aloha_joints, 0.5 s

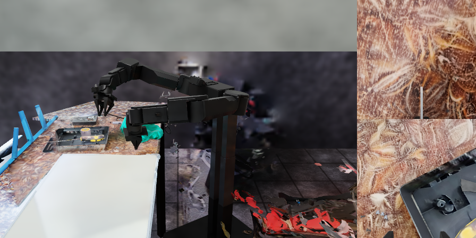R joints -109 34 102 -81 -114 -9 53, 694 -103 164, 41 45 -79, 60 -79 -14, 31. L joints 101 -23 -107 58 89 -74 -61, 628 117 55, -7 -20 -98, -95 30 1, 2. Torso joints 16. Base. Camera 1236 1414 709, -51 -79 -34, -84 54 0
[1.763, -0.409, -1.862, 1.017, 1.554, -1.299, -1.061, 0.02, -1.900, 0.589, 1.778, -1.413, -1.983, -0.149, 0.928, 0.31, 0.016, 0.000, 0.000, 0.000]

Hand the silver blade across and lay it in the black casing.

[1.731, -0.583, -1.696, 1.211, 1.664, -1.197, -0.842, 0.00, -1.822, 0.839, 1.615, -1.751, -1.914, 0.107, 0.665, 0.32, 0.016, 0.000, 0.000, 0.000]
